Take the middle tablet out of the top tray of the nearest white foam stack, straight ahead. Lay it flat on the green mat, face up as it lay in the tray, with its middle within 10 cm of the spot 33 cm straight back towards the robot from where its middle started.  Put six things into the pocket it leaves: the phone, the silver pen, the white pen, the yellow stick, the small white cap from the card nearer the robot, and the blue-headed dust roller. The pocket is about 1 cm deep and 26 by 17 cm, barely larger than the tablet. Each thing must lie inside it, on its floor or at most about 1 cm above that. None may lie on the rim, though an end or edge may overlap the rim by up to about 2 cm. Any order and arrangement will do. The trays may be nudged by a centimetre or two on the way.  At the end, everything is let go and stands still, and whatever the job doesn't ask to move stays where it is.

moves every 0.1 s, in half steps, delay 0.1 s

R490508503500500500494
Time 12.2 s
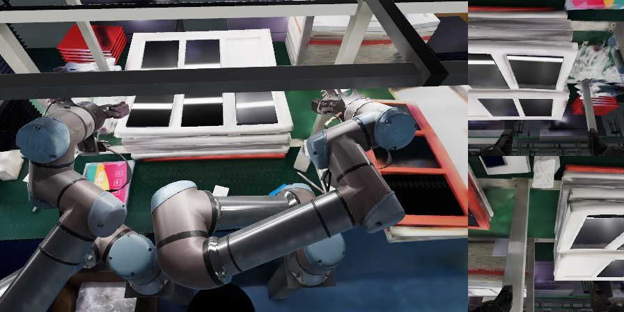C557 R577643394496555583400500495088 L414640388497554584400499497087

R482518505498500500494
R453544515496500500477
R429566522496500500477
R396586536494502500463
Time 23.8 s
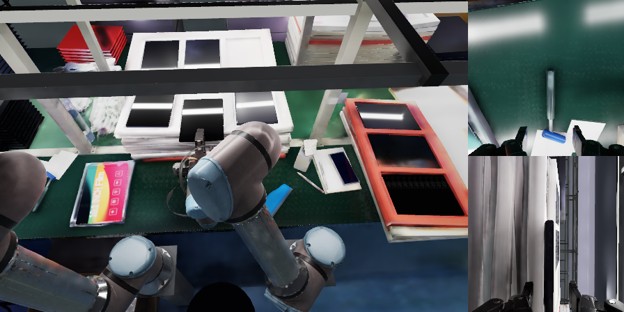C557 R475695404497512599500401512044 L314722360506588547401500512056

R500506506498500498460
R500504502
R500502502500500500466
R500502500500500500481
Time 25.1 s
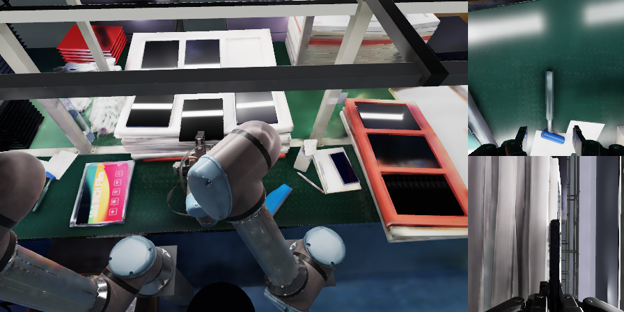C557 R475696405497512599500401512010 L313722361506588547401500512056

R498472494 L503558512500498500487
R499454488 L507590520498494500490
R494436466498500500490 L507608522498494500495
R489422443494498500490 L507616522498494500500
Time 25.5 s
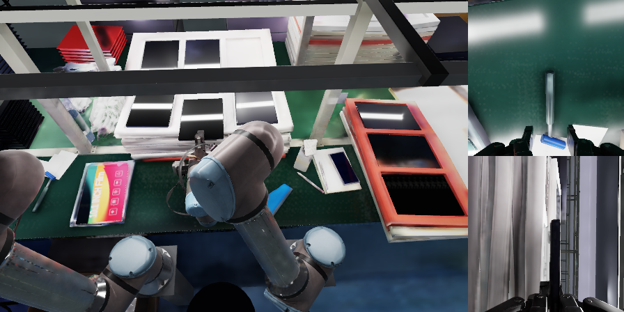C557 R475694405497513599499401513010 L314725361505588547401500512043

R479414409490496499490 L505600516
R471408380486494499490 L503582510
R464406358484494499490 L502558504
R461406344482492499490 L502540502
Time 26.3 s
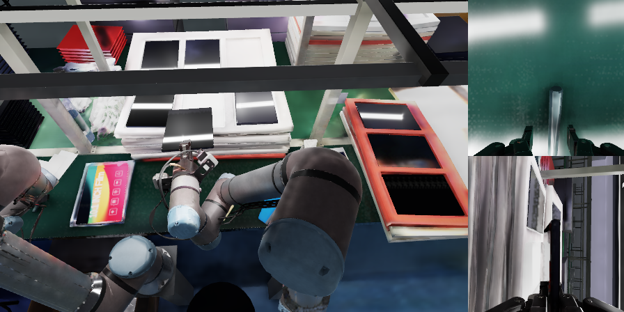C557 R467675379493524597497403524010 L315742364504589546400500509043

R464440350466492498490 L500504498500500500466
R466450358464494498490 L500504500500500500480
R472486390462496496490 L500502500500500500486
R476520421462498496490 L500502500500500500486
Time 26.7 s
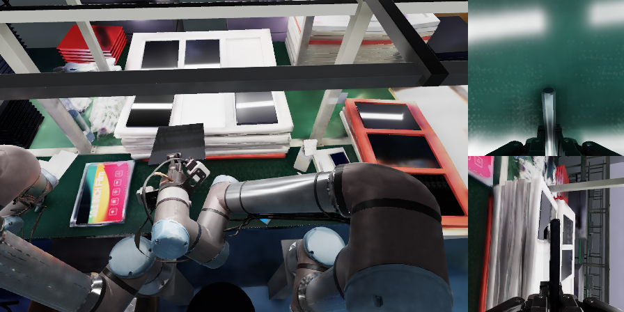C557 R461667358489539591495408539010 L315743364504588547400500509013

R484566467462504496490 L500502500500500500486
R488604505462506498490
R490630537462510498490
R489646559462512498490
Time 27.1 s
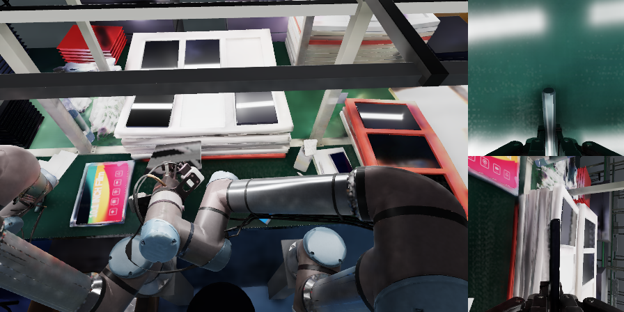C557 R458673352490554584494416553010 L315743364504588547400500509013

R490650570464514498490
R490648572468514498490
R491630562474512499490
R493614550480508499490
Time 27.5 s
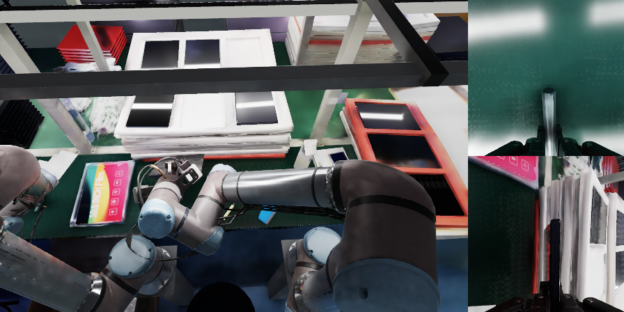C557 R457691360495566575496425566010 L315743364504588547400500509013

R496588534488506499490
R499568522494502500490
R499546512496502500514
R502530506498500500505
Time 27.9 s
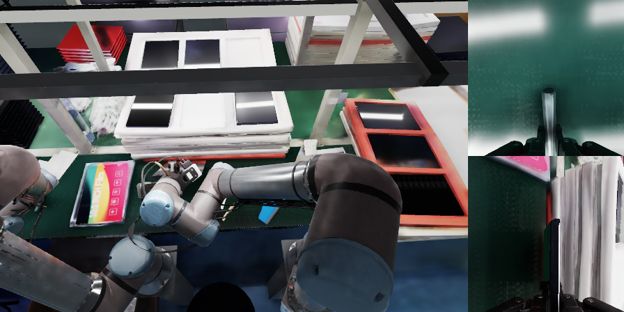C557 R456702365498570571497429570010 L315743364504588547400500509013

R502522500500500500511
R502518494500500500511
R501528482500500500513
R502536470500500500509
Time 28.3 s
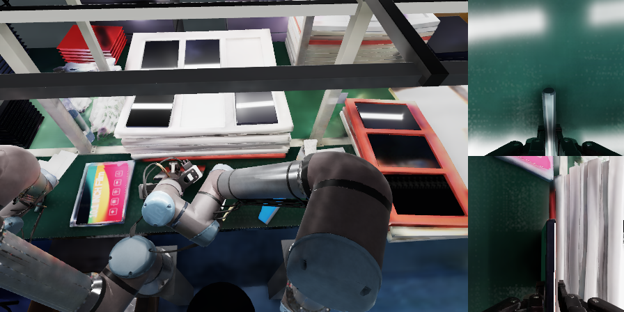C557 R456705365498571571498429571019 L315743364504588547400500509013

R502552460500500500518
R503562454500500500516
R503576452500500500524
R503586452500500500522
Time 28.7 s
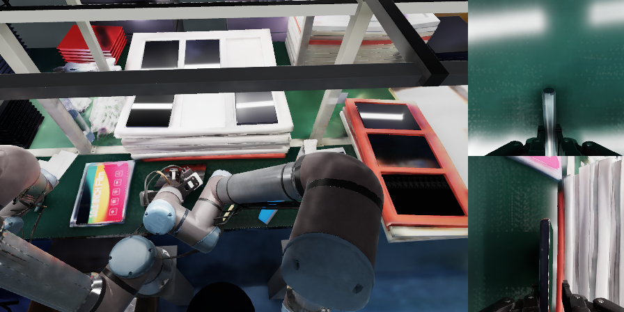C557 R456711361497571571498429571031 L315743364504588547400500509013

R505594454500500500524
R504600456500500500521
R504600460500500500521
R504598462500500500517
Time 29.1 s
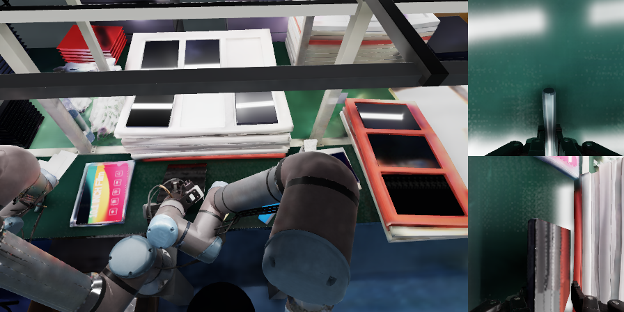C557 R456721356497571570497430571049 L315743364504588547400500509013

R504586468500500500518
R504576472500500500514
R503558478500500500511
R503542484500500500509
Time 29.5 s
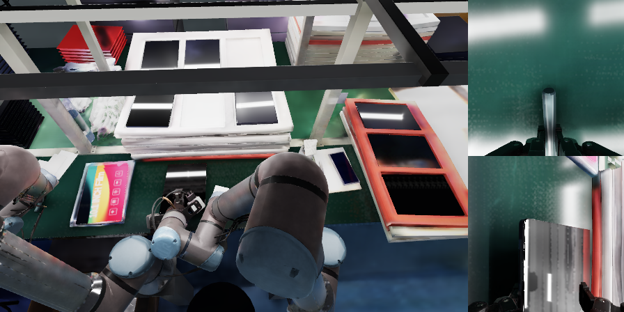C557 R457733352497571570497430571069 L314743364504588547400500509013

R503528490
R502516494
R502508496
R500504498
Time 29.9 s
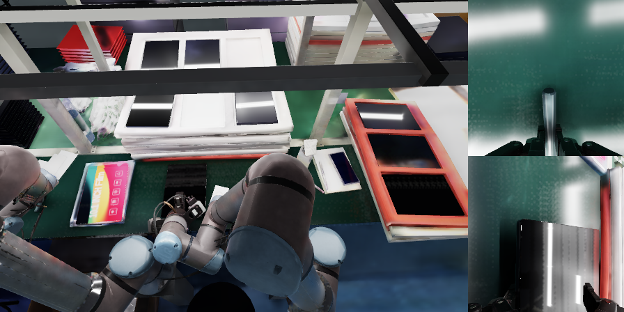C557 R457737350497571570497430571075 L314743364504588547400500509013

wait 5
R500498498 L500494500
R500498496 L500488498
R501494490500500500508 L506460500
R501492484500500500508 L510432503
R501470480502500500512 L535400514
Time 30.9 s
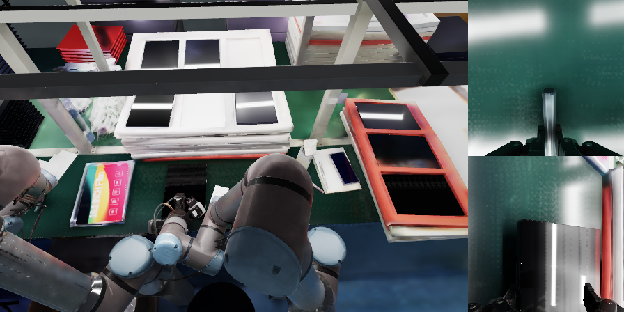C557 R457737350497571570497430571075 L315742364505588547400501509013

R501450480502500500512 L559378523498498502490
R505422482498498498506 L598374536498496502490
R511400487496496496500 L632378546498494500490
R531400492489484485500 L657386555496494500490
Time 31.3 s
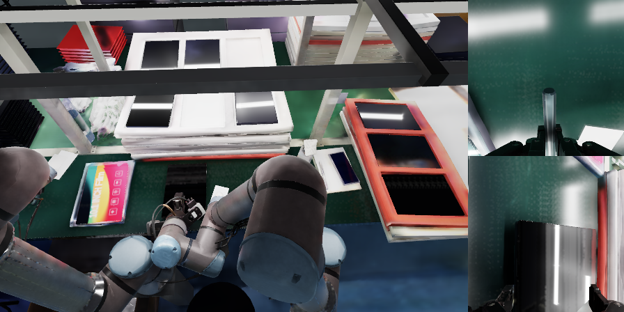C557 R457732347498571571497429571086 L321728367504589546400500508013

R548410493481474477500 L673390560496494500490
R580438497470458462489 L681394562496494500490
R606466496461444450490 L685396563496494500490
R624488495455434441483 L685398563498494500490
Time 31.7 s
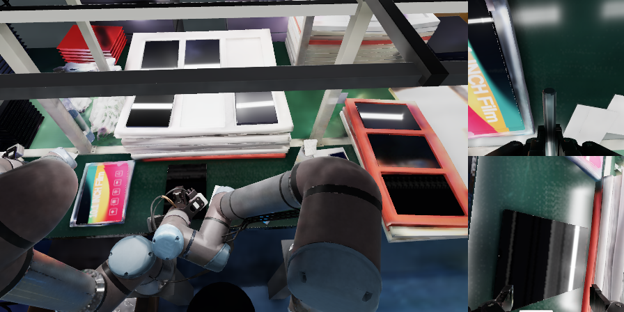C557 R462722346498576565483436575086 L341715374503589545400500506013

R637502494449428437483 L687398561498494500490
R643508492448424435483 L687400563498494500490
R647512490446424433486 L687402563498492500490
R639512492449428437486 L689412567496494502490
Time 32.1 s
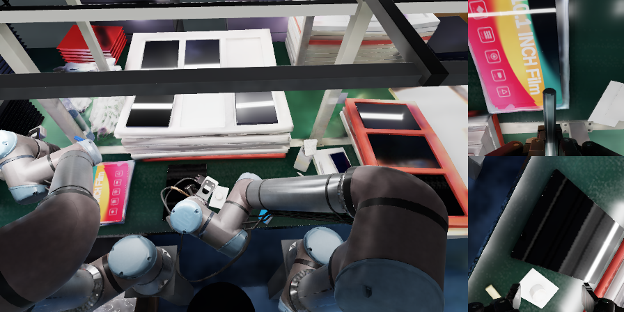C557 R478721346503587549447460575070 L363702383502590544400500503013

R629512491453434443488 L688424571496494502490
R603510492462448456492 L690444579498494502490
R578506494470460466494 L691460587
R550504495479474477500 L693472595500496500490
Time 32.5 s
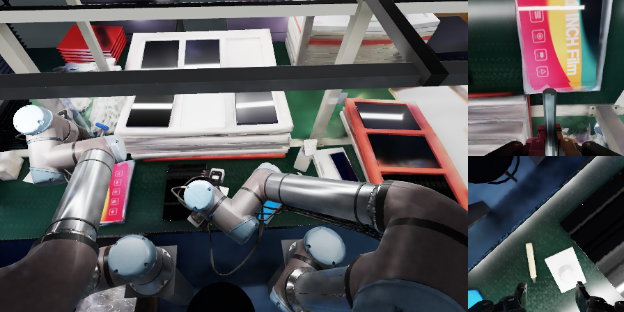C557 R494722346514593534422490562058 L386693392500591542400500501013

R530502498489484487500 L695482599500496500490
R514500499494492494500 L697488601
R506498500 L696492603498496500490
L698494603
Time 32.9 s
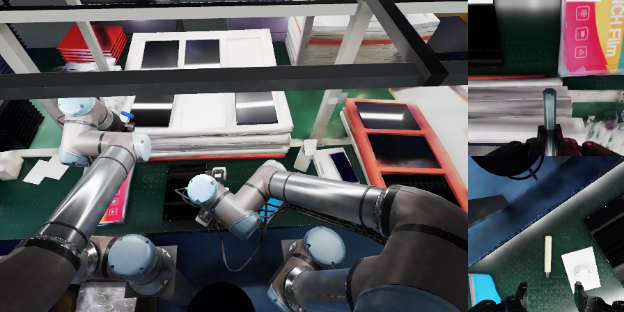C557 R498723345519594529417499555056 L406691402500591542400500499013

L698494603498496500490
L698496603
L698496603498496500490
L696498603
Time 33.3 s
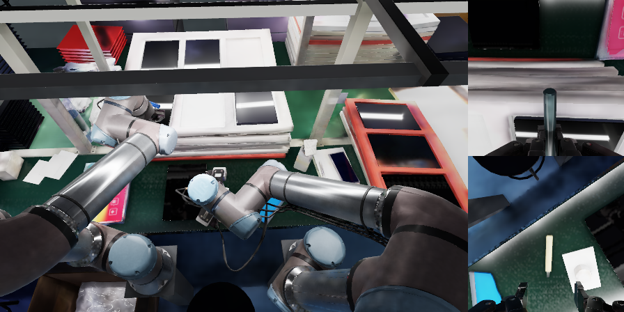C557 R499723345519594529416500555056 L432690417499591541400500498013

L696498603498496500490
L677508594
L660520583498496502490
L619536563
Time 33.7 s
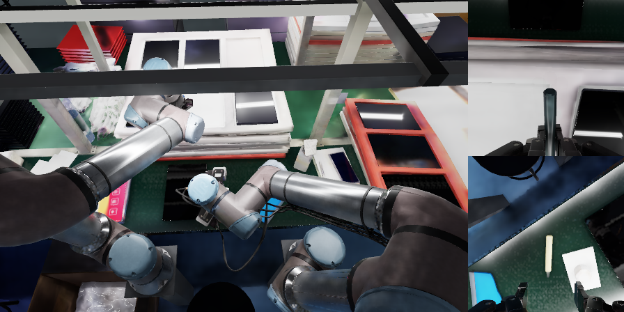C557 R499723345519594529416500555056 L455690429499591540400500496013

L586550543
L553550527
L531546516
L516534507
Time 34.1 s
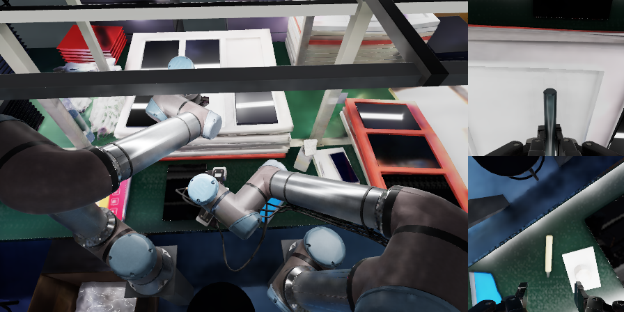C557 R499723345519594529416500555056 L467695435498592540400500495013

L508524502
L502514500
L502508500
L500504500
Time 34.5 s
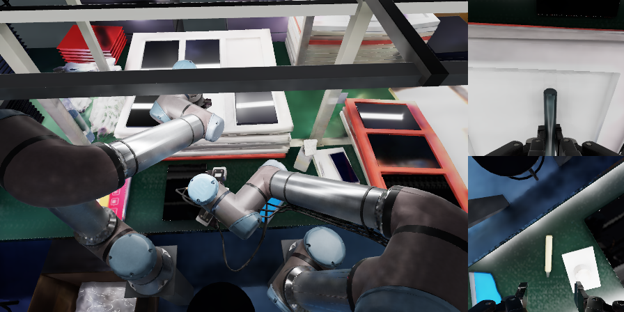C557 R499723345519594529416500555056 L468699436498592540400500495013

hold
hold
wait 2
R500514500500500500473 L500498498500500500514
R502526500500500500473 L500498500500500500510
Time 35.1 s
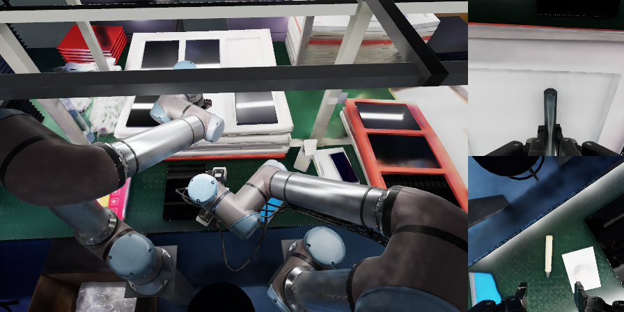C557 R499723345519594529416500555056 L468699436497592540400499495013

R504558502500500500473 L500494500500500500510
R508588504500502500490 L500488500500500500510
R510604507500502500484 L496468496502500500508
R510612507 L492448494
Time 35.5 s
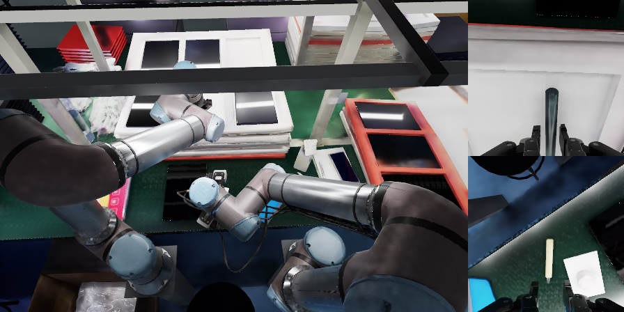C557 R499729345519594529417500555030 L468699436497592540400499495024

R508596504 L471434478504500498500
R506578502 L450424463506500498500
R504554500 L413432437510500499508
R502534500 L383446415514500501508
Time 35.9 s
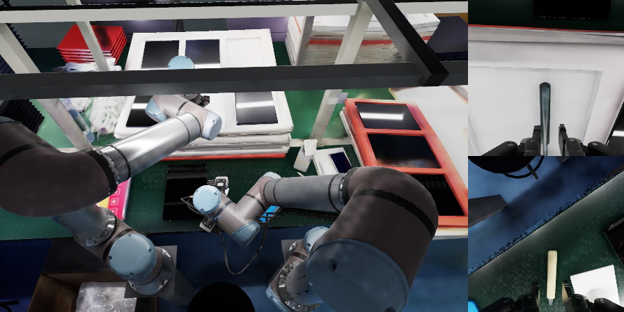C557 R500741346519594529417500556029 L466692434498591541400500495023

R498520502500502500471 L360462396518502501512
R496510504500502500471 L344472385520502501512
R496504504500502500471 L337480379522502501512
R496502504 L333484374522502501509
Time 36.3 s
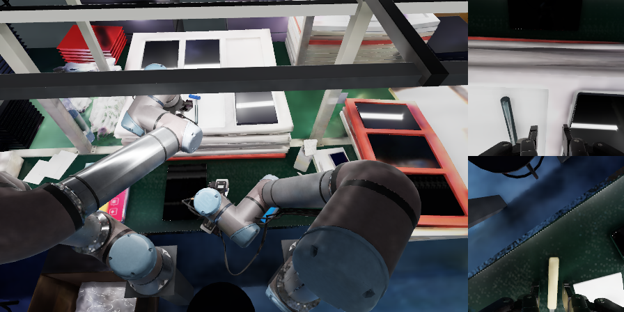C557 R500744346519594529417500556029 L452687424498589546400500496031

R496500504500500500482 L331486374522502501511
R498500502500500500490 L329486372522502501510
R498498502500500500490 L342488381520502499510
R498498502500500500490 L354488390518500499508
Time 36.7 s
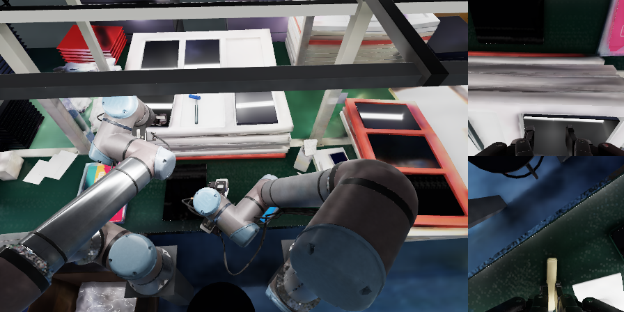C557 R500744346519594528417500556010 L429684407498584555400500496041

L385490411514500501507
L412492431512500501505
L444494455508500500500
L467496474
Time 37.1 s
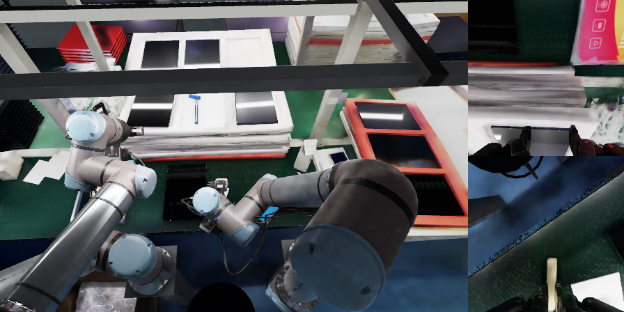C557 R500744346519594528417500556010 L414683396498580560400500497048

L483498487
L492498494
L496500498
hold
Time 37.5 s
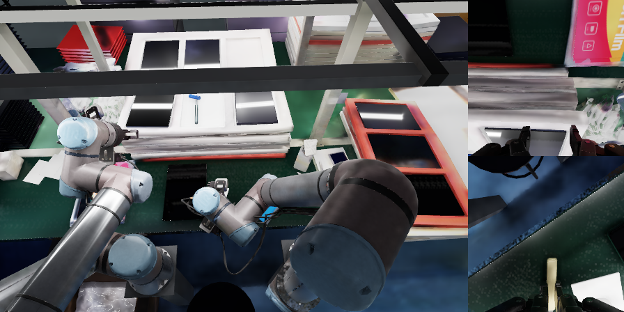C557 R500744346519594528417500556010 L411683393498579561400500497049

hold
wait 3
R500494500
R500486500
R500458504
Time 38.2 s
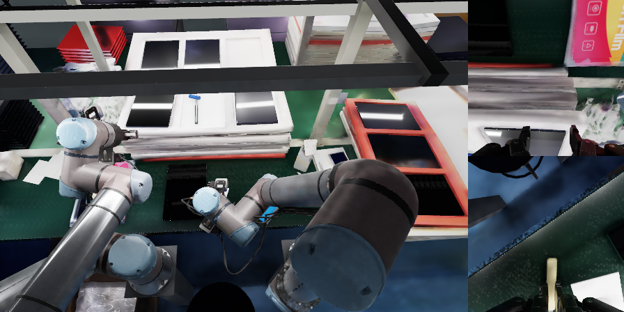C557 R499744346519594528417500556010 L411683393498579562400500497049

R500430508
R494394532498502500490
R493368554
R487356589498506500490
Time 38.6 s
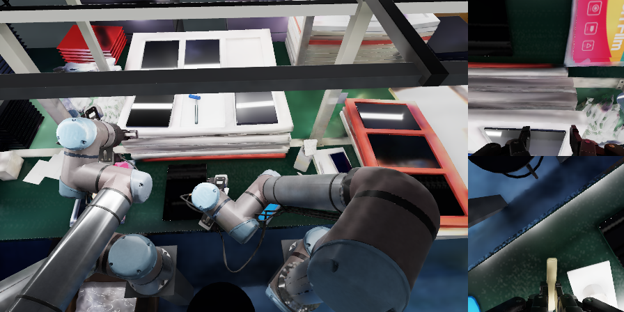C557 R499737348520594528417500556010 L411683393498579562400500497049

R483350617496510500490
R482350639496512500490
R481352653496512500490
R479352661496512500490
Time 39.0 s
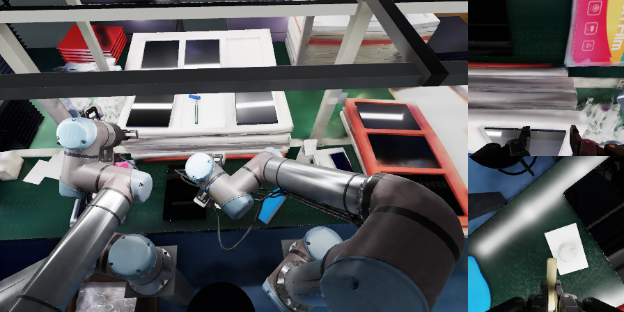C557 R498721358520594527419501559010 L411683393498579562400500497049

R479354665496512500490
R478368671494512500490
R478380677494512500490
R479408687496512500490
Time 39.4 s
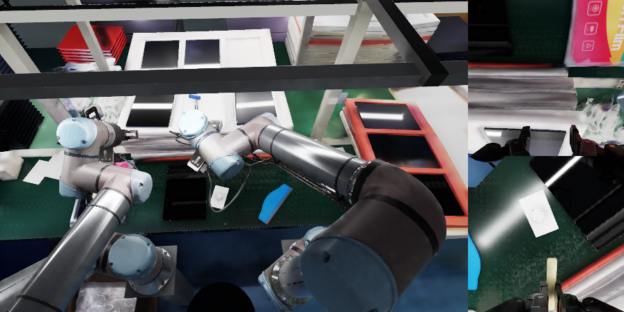C557 R495702380522595524422502563010 L411683393498579561400500497049

R479434697496510500490
R478462705496510500490
R478482713496508500490
R478496717496508500490
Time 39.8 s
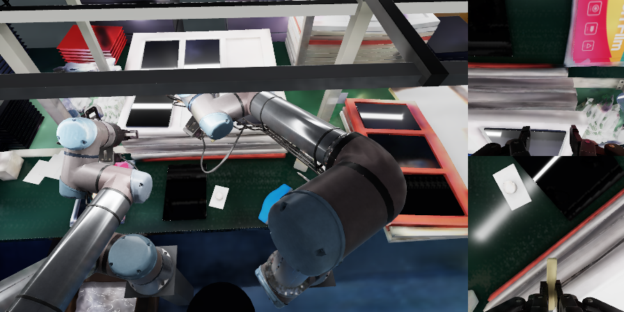C557 R492692403523595521425503567010 L411683393498579561400500497049

R477506721496508500490
R477510721498508500490
R477512723498506500490
R477512721498506500490
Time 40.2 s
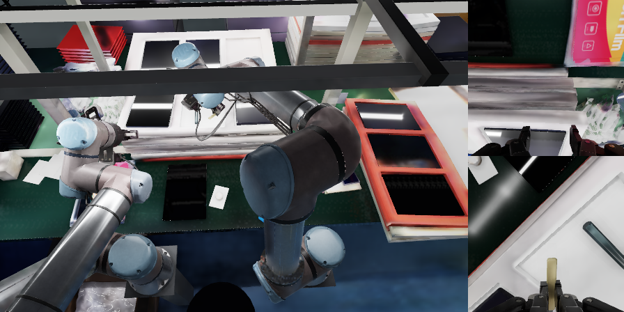C557 R489692430524595519428504569010 L411683393498579561400500497049

R477514721496506500490
R479524699496506500490
R482534679496506500490
R486550633
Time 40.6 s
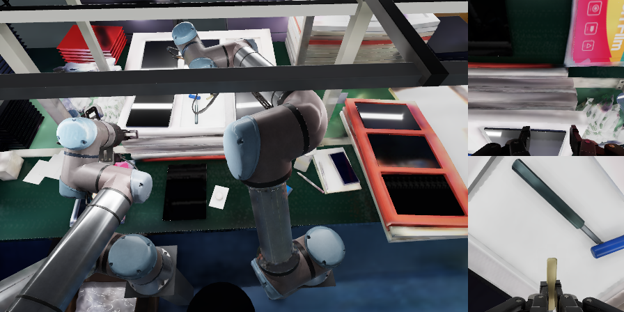C557 R486692453524595518429505571010 L411683393498579561400500497049

R491560596
R495560558
R498554532
R499540518
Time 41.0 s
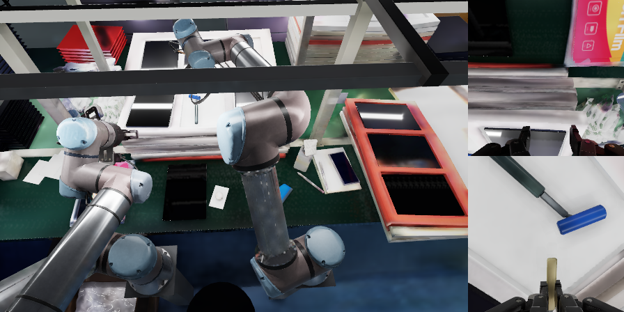C557 R484699469525595517431506572010 L411683393498579561400500497049

R499530510
R500520504
R502516502
R502510500
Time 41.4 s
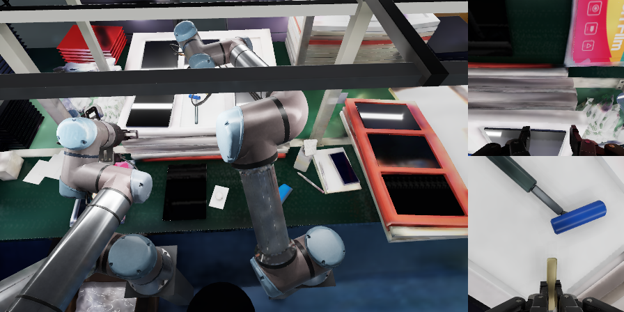C557 R484702470525595517431505572010 L411683393498579561400500497049

R502508500
R502508500
R500506500
R500506500
R500506500
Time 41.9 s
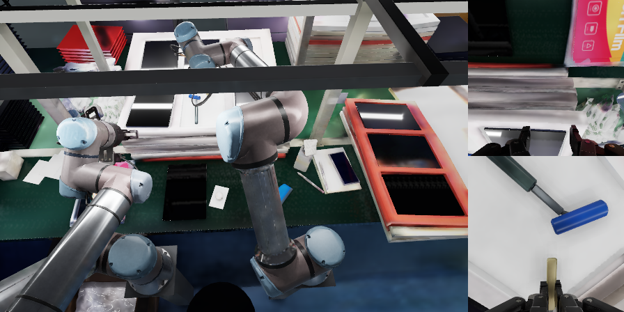C557 R484703470525595517431505572010 L411683393498579561400500497049

hold
hold
hold
hold
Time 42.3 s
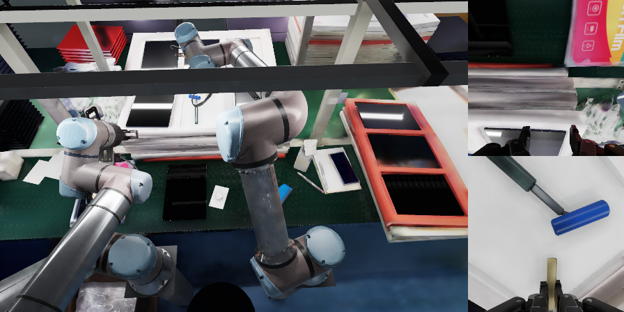C557 R484703470525596516431506572010 L411683393498579561400500497049

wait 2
R500498500502500500514
R500496500500500500510
R500490500500500500510
R500484500500500500510
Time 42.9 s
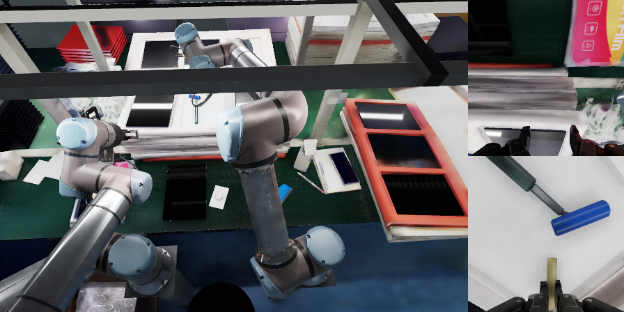C557 R484704470525596516431506572010 L411683393498579561400500497049

R504464496500498500506
R507444490
R524430463502492500500
R542422436502488500500
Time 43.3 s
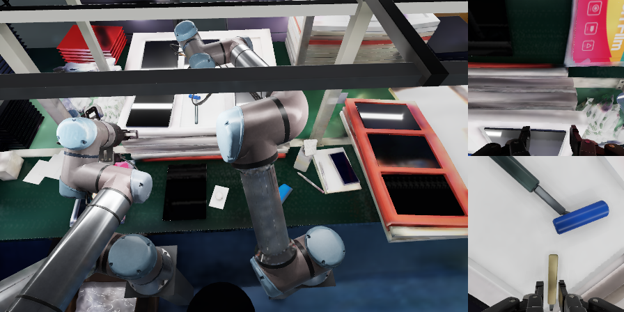C557 R485701470525596516430506571019 L411683393498579561400500497049

R568438396502478500500
R590456365502472500500
R605472340502468502500
R614484324502464502500
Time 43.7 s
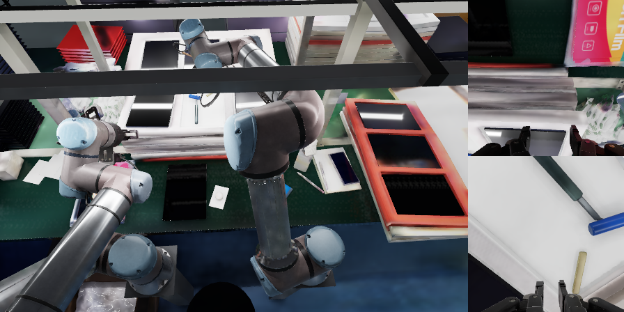C557 R492693459523595519425506566019 L411683393498579561400500497049

R619490316502462502500
R621494313502462502500
R621496311502462502500
R623498309502462502500
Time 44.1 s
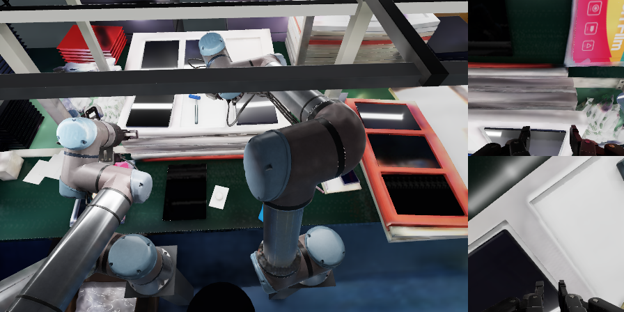C557 R504692441520595522417505555019 L411683393498579561400500497049

R621498309502462502500
R621498309502460502500
R621500311502460502500
R621500311502460502500
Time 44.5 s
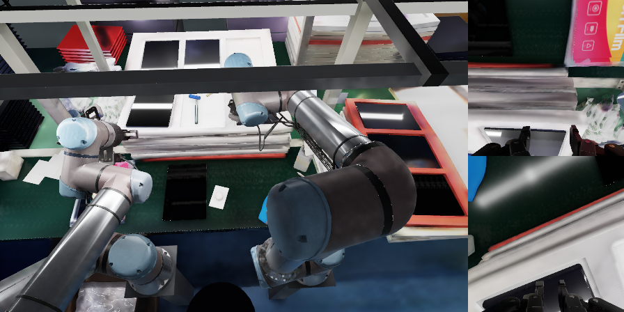C557 R521691415515596526408504539019 L411683393498579561400500497049

R624510321502456502500
R626518331502452502500
R636544359504440502509
R645564386504428502509
